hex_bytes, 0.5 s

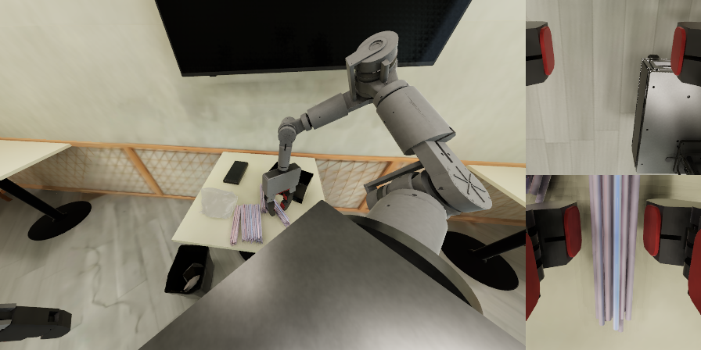R 84 691 485, 0 100 0, 88 0 47, 62. L -566 544 -18, 3 100 1, 79 -4 62, 106. Base. Head -38 42. Camera 717, 0 67 75, 100 0 0

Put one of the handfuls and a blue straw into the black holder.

7F680C85A7FF7FB80AFFF800800800800800800000800800800800800
